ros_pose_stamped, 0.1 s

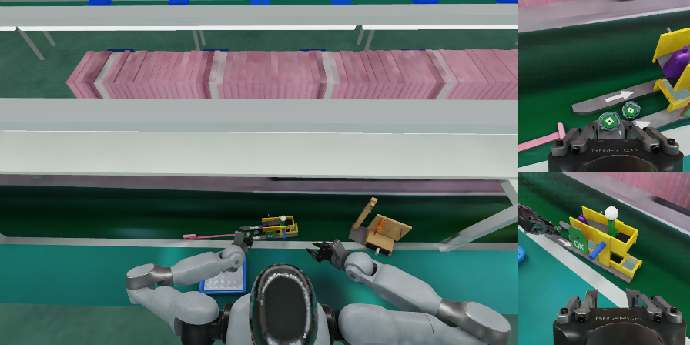R 345 -169 186, 51 44 -74, 65 -76 0, 38. L 451 128 40, 63 -14 -76, -22 -98 0, 28. Camera -81 37 1383, 57 3 -82, 2 -100 -2
right_pose: {position: {x: 0.3448, y: -0.1694, z: 0.1856}, orientation: {x: -0.875, y: -0.323, z: -0.339, w: 0.124}}
right_gripper: {position: 0.0375}
left_pose: {position: {x: 0.4515, y: 0.1281, z: 0.0402}, orientation: {x: 0.932, y: -0.104, z: 0.344, w: 0.038}}
left_gripper: {position: 0.0277}

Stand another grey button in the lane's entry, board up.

right_pose: {position: {x: 0.3446, y: -0.1695, z: 0.1858}, orientation: {x: -0.875, y: -0.323, z: -0.339, w: 0.124}}
right_gripper: {position: 0.0382}
left_pose: {position: {x: 0.4584, y: 0.1268, z: 0.0383}, orientation: {x: 0.932, y: -0.104, z: 0.344, w: 0.037}}
left_gripper: {position: 0.0237}
